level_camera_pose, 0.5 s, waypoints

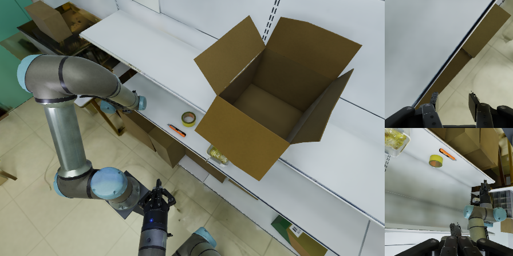R -122 708 170, -6 34 94, -99 12 -11, 0. L -406 1049 740, 4 99 13, 1 13 -99, 47. Camera 1172, 0 87 49, 100 0 0
R470677292494534594401512489000 L398762435504599513501513401047

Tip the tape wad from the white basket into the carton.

R470679294498533594401513493000 L398762435504599513501513401046
